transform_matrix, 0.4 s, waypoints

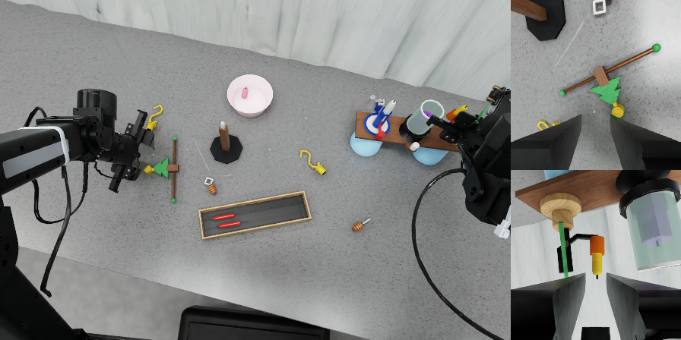R 502 -372 185, 84 -21 -49, 31 94 14, 20. L 400 272 67, 30 -17 -94, -90 27 -34, 33. Camera 133 12 743, 36 2 -93, 11 -99 2
right matrix: -0.437 0.311 0.844 0.502 0.270 0.941 -0.206 -0.372 -0.858 0.137 -0.495 0.185; gripper: 0.020
left matrix: -0.313 -0.901 0.299 0.400 -0.947 0.273 -0.167 0.272 0.069 -0.336 -0.939 0.067; gripper: 0.033

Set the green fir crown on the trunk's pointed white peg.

right matrix: -0.437 0.311 0.844 0.502 0.269 0.940 -0.207 -0.372 -0.858 0.137 -0.495 0.185
left matrix: 0.114 -0.990 0.077 0.386 -0.907 -0.136 -0.399 0.301 0.405 -0.024 -0.914 0.046; gripper: 0.034
